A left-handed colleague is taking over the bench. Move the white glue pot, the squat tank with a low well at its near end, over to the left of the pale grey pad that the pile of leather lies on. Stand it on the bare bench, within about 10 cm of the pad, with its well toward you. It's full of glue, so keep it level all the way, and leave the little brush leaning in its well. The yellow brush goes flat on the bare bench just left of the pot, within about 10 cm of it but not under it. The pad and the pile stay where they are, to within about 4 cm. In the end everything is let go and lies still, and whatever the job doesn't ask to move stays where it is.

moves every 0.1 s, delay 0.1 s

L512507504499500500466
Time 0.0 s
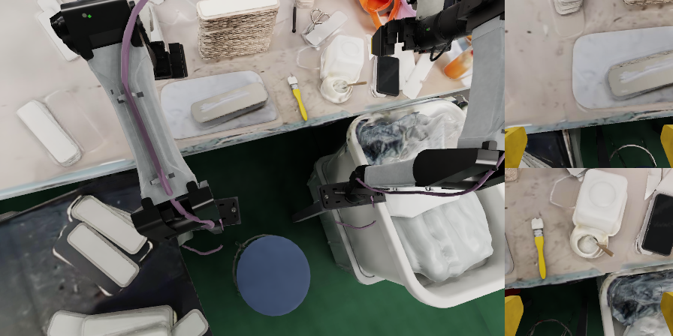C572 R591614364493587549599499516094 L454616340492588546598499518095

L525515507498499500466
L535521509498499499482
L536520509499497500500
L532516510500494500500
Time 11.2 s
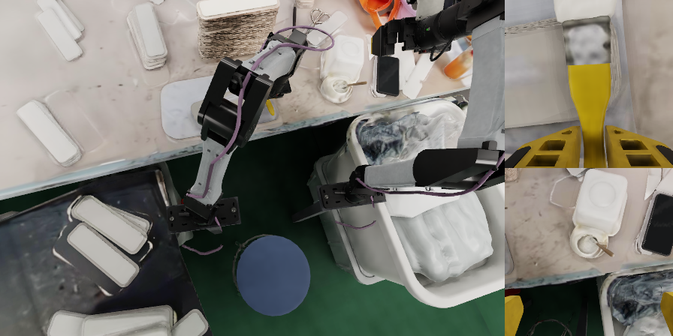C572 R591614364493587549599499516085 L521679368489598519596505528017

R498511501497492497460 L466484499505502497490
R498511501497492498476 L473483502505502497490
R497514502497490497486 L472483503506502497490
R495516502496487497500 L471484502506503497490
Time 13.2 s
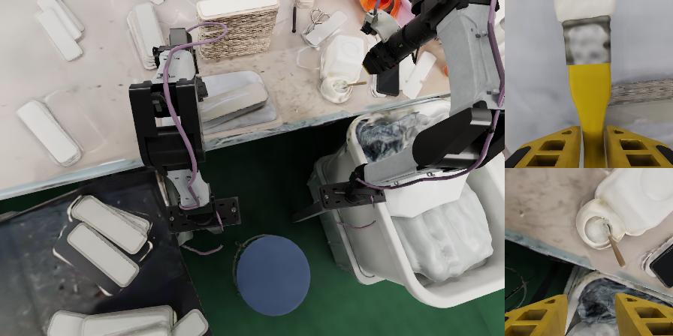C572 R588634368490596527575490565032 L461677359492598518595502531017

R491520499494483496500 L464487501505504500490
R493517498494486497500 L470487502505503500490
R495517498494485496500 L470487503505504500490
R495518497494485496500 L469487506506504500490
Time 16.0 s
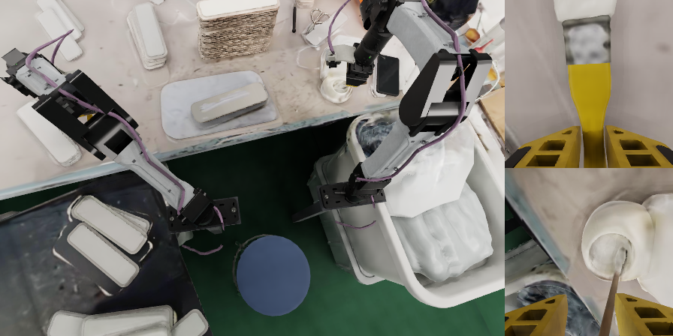C572 R586661376501600501514498599032 L386682348494598520595500530017

R501504498497498500500 L493499510505502502490
R501504497497498500500 L493498511505501502490
R501504497497498500500 L494499510505501502490
R501504497497498500500 L495502508504501501490
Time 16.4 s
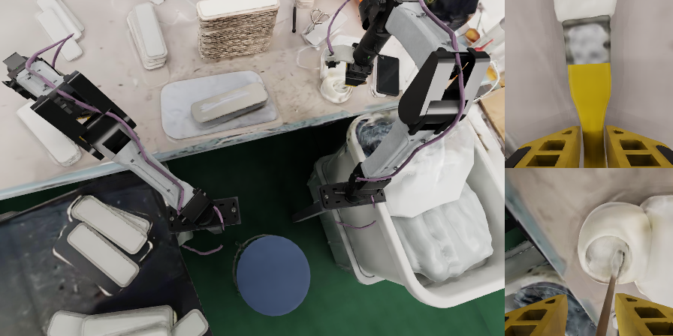C572 R586662377501600502513498599032 L385684348494598520596500529017

R501504496497498500500 L497502507504501501490
R501503495496498500500 L498503506504501500490
R501503494496499500500 L499504506503501500490
R501503494496499500500 L499503506503500500490
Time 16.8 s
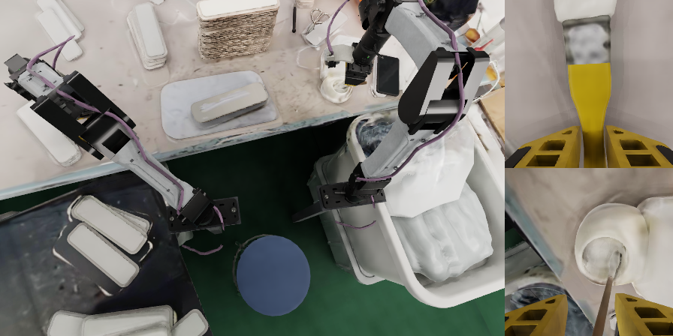C572 R585662378501600503513497599032 L384686349493598521596500529017

R501502494496499500500 L500501506503500500490
R501502494496499500500 L500500506503500500490
R501502494496499500500 L500498505503500500490
R501502494496499500500 L500498506503500500490
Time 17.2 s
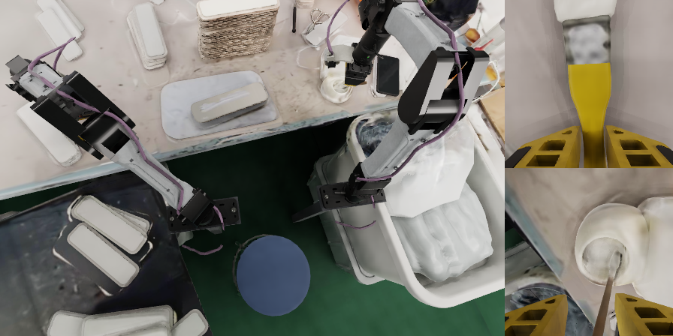C572 R585662378501600502513498599032 L384687349493597521596501529017

R501502494496499500500 L501498505
R501501494497499500500 L501498505
R501500495 L501498505
R500499496 L500497506
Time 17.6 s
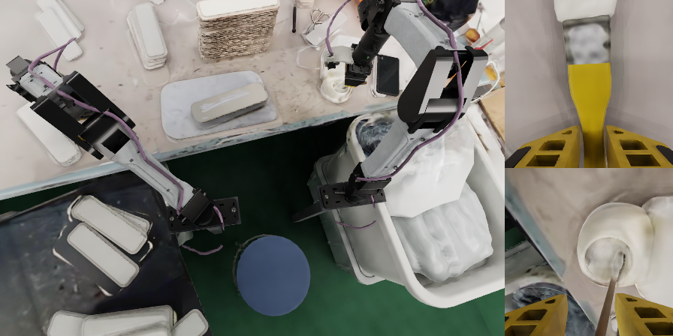C572 R586663377501600501512499599032 L384687349493597521596501529017

R500499496 L500496506
R500499496 L500496505
R500499496 L500497505
R500499496 L500497505
R500499496 L500497505
R500499497 L500497505
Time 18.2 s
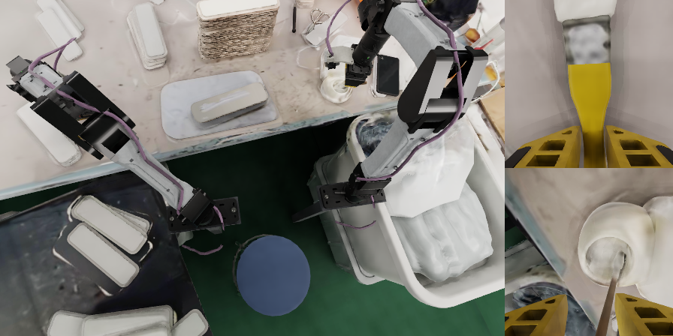C572 R586663377501600500512500599032 L384687349493597522596501529017

R500499497 L500497505
R500499498 L500497505
L500497504
L500497503
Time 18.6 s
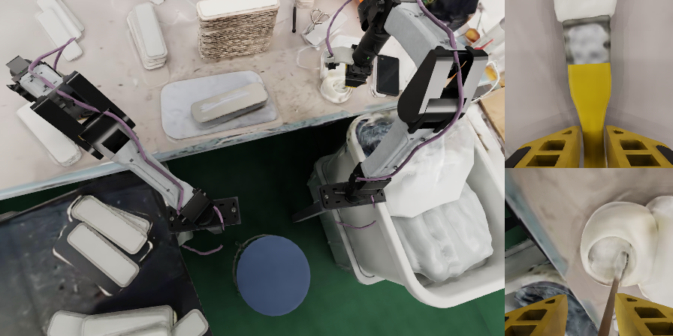C572 R586663376501600499512500599032 L384687350493597522596500529017

L500497503
L500497503
L500497503
L500497502
L499497502
L499497501
R499512499 L499504501
R499524499 L499510501
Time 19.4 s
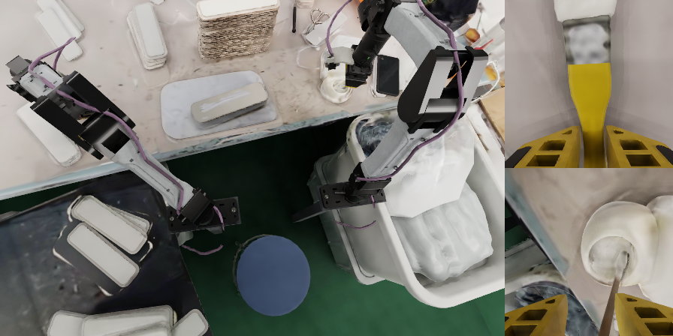C572 R586663376501600499512501599032 L384687350493597523596500529017

R499533500500501500500 L500513501
R499532505 L501514500
R499528509504501500500 L501513500
R498527509503501500500 L502510500
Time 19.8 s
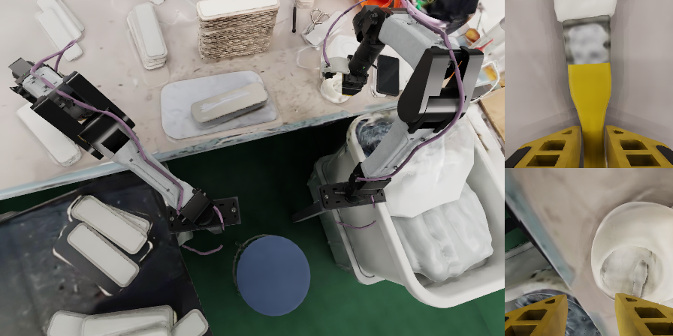C572 R586671374501600497512503599032 L383689350493597524596500529017

R498525508 L502507499
R498522507 L502505499
R499518506 L502505499
R499516504 L502504499499500499517
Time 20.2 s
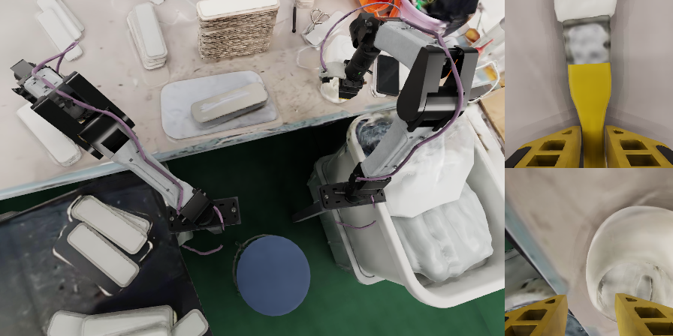C572 R586677374501600498512501599032 L383690350492597524596500529017

R499516503 L502504499499500499517
R498517502 L502505499499500498514
R498517502500501500490 L502504499
R498516502500501500490 L502504499
